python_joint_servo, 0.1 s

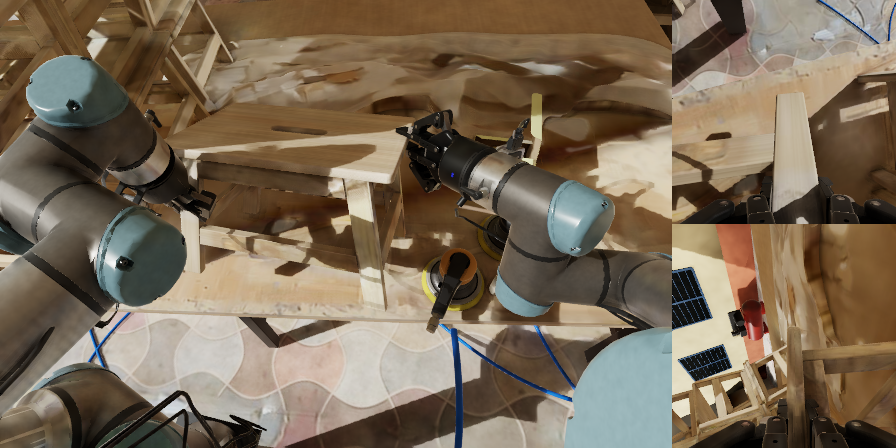R joints 93 -75 128 -209 -47 -87, 547 41 277, 63 72 -29, -44 1 -90, 17. L joints 72 -117 124 -106 -80 -10, 371 377 244, 19 13 -97, 11 98 15, 38. Camera 77 -3 761, 50 21 -84, 22 -97 -11
right.servo_j([1.622, -1.317, 2.231, -3.643, -0.813, -1.514])
right.gripper.move(0.017)
left.servo_j([1.258, -2.041, 2.172, -1.843, -1.390, -0.173])
left.gripper.move(0.038)

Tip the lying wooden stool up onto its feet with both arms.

right.servo_j([1.633, -1.260, 2.251, -3.852, -0.819, -1.528])
right.gripper.move(0.000)
left.servo_j([1.220, -2.138, 2.331, -2.031, -1.340, -0.211])
left.gripper.move(0.000)
